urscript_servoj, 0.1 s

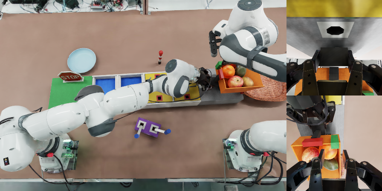R joints 1 -23 22 -142 -2 118 -66, 392 -391 271, 2 -19 -98, 100 -1 3, 40. L joints -75 76 11 -40 -58 158 -122, 333 -372 117, 3 -76 -65, 100 5 -1, 51. Camera -80 9 1036, 34 2 -94, -1 -100 -2
servoj([0.0135, -0.3947, 0.3778, -2.4741, -0.0393, 2.0622, -1.1509]) # right
rq_move(136) # right
servoj([-1.3042, 1.3268, 0.1906, -0.7037, -1.0138, 2.7539, -2.1347]) # left
rq_move(104) # left

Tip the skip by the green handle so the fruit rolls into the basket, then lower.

servoj([0.0229, -0.3534, 0.3638, -2.4523, -0.0725, 2.0526, -1.1716]) # right
rq_move(135) # right
servoj([-1.3055, 1.3181, 0.1815, -0.7148, -1.0212, 2.7597, -2.1161]) # left
rq_move(224) # left
